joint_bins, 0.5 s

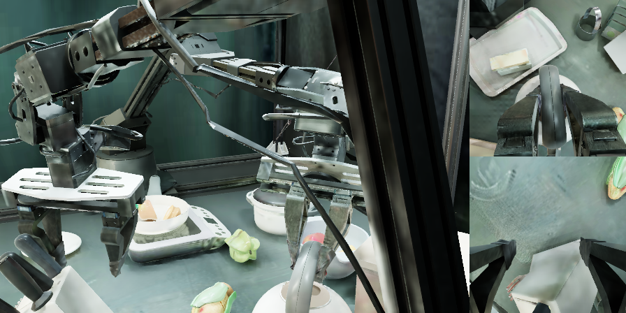R joints 21 17 -1 -11 68 62, -132 -37 115, 13 14 -98, 80 -59 2, 63. L joints 21 47 -42 -46 67 71, 80 -164 138, -52 -53 -67, -74 67 4, 16. Camera -171 -589 405, 36 89 -29, 93 -37 0

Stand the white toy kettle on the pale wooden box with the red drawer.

128 128 128 128 128 128 255 117 97 125 168 112 48 0
